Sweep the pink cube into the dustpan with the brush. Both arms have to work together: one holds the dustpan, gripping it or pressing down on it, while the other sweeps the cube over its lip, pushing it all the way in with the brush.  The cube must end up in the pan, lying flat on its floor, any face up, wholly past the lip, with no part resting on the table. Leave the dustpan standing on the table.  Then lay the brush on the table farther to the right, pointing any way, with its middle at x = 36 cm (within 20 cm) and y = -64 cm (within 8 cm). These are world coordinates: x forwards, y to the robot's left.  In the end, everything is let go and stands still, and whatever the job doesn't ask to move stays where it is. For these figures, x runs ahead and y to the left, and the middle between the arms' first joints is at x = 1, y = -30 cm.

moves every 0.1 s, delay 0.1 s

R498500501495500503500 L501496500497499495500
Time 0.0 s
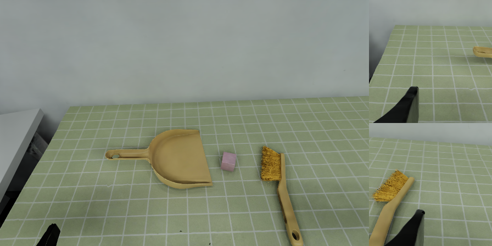C546 R581583274501532595600492501101 L432581273498529596600498503101

R496500502491500507500 L501492501494498491500
R489501506482499511489 L502485504488495483494
R484500510476498514489 L504480507485493476494
R476503515472497512487 L506479511483491473493
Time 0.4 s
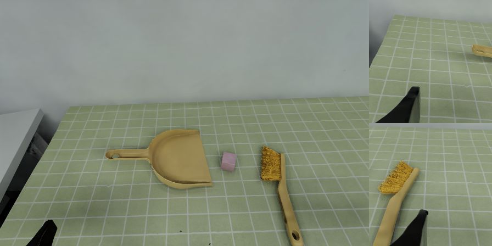C546 R578584275495551586600503504089 L432577274499541591598482509095

R471506518470497510492 L507481513482489472500
R463513521468497505488 L509484517481488472494
R459517523468498501491 L510485520480487473500
R456526524470501495487 L511488523480486473494
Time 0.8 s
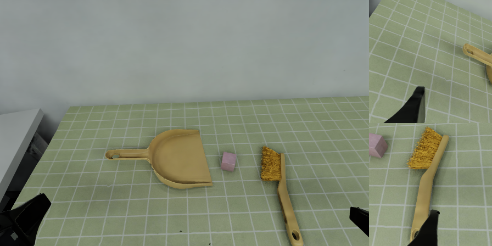C546 R567587281488575565599511506076 L435572279503557582588460525089

R453534524471502492490 L512490525480485474500
R459537520476505491490 L512494528480484477494
R467536516480507490494 L515497530479484478495
R480528510487507492495 L517501532479483478494
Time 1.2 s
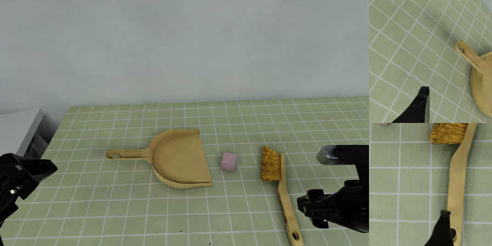C546 R553599287497592539600503500062 L438569288507573568570448549082

R488519507492506494500 L517504533478482479500
R496510504496504497500 L518508534478481480494
R499504502498502498500 L520511534478480481495
L520517534477479483493
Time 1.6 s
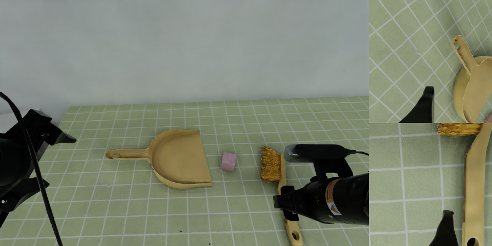C546 R549603289502594533600500495060 L443572299511586550546451574075

L521520534477479484495
L521525534477478486494
L521528533476478487500
L520533530476477489494
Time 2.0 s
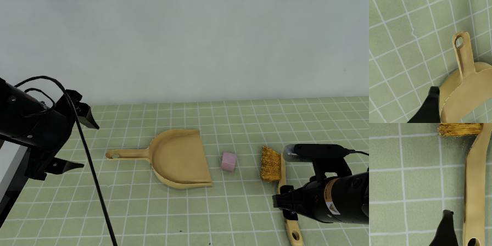C546 R549604289502594533600499495060 L449579311515594530519468593068

L519536527476477491495
L517534521479480494495
L514531517482483495500
L511522510487488497500
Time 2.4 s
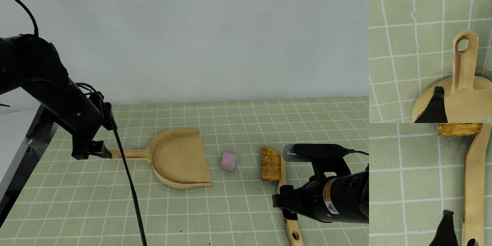C546 R550604289503594533600499495060 L453591320517598512495489599062

L508515506491491498500
L506507502494495498500
L505502500497497499500
L504500498
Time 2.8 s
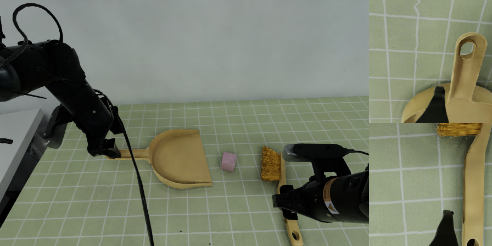C546 R550604289503594533600499495060 L455595322517598507488496599062

L503500498
L503500498
L503500498
L503500498
L503500498
L503500498
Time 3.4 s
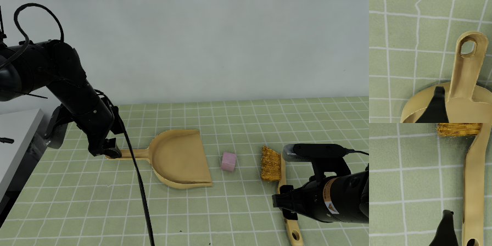C546 R550604289503594533600499495060 L455595322517598506487496599062

L502500499
hold
hold
hold
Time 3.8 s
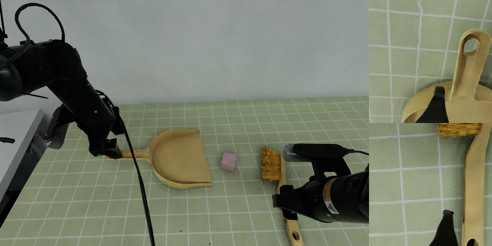C546 R550604289503594533600499495060 L455595322518598506487497599062

R502509505 L504510501498500500500
R503518510 L508519501497499500500
R503524514 L510527502496498500500
R503525514 L510527503497498500500
R503523512 L508524503498498500500
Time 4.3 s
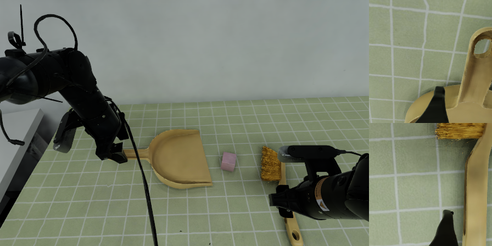C546 R550610292504595532600497495060 L458601322517598501486502599062

R502520509501501501494 L505521502499499500492
R502517507501501501494 L503519501500499500492
R502514505 L502517500
R502511504 L501514500
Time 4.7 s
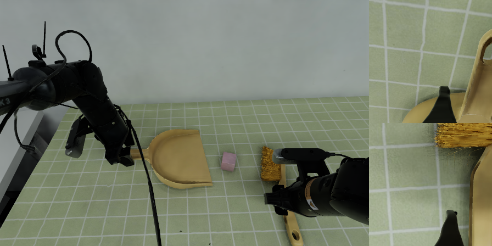C546 R551615295505594532600497495054 L460607322517598500486503599055

R501510503500501501495 L501512500
R501510502500501501495 L501512500
R501510502 L501512500
R501509503 L501512499
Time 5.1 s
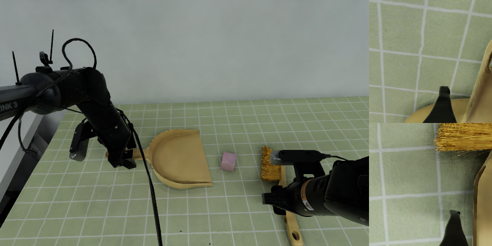C546 R551618296505594532600497495050 L460609322517598500485503599055

R502507501500500501495 L501510499500500501492
R502504500500500501495 L500507499500500501492
R502503499 L500505499500500500495
R502502499 L499504499
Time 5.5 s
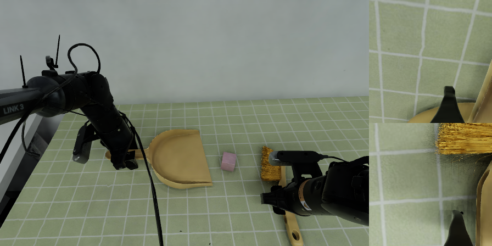C546 R551619296505594533600497495046 L461611322517598500485503599047

R502502499 L498504499
R502502499 L498504499
R501502499 L498504499500500500495
R501502499 L498503500501500500495
R501502498 L498503500
R501502499 L498504499
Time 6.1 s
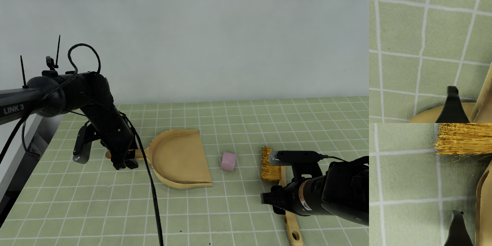C546 R551619296505594533600497495046 L461611322517598500485503599043

R501502499 L498503499
R501502499 L498503499
R501502499500500501460 L498502500500500501460
R501502499500500501460 L498502500500500501460
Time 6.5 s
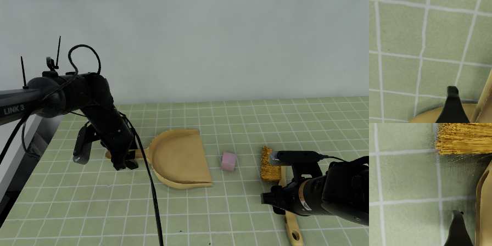C546 R551619296504594533600497495031 L461611322517598500485503599028

R501502499500500501468 L498502500500500500472
R502501499500500501479 L498502501501500500474
R502501499500500501479 L498502501501500500474
R501501499500500501479 L498502501501500501474
